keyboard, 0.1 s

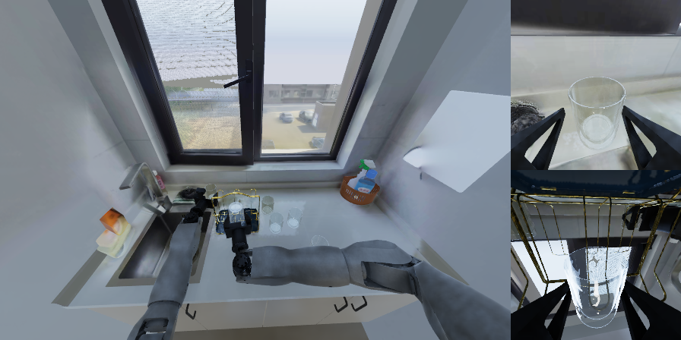R -83 539 416, -19 -6 98, -98 1 -19, 68. L -276 627 636, 15 8 99, 99 0 -15, 89. Base. Camera 674, 0 58 82, 100 0 0

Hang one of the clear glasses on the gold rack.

R> a1 f2 s1 x6 L> d1 f1 w3 x1
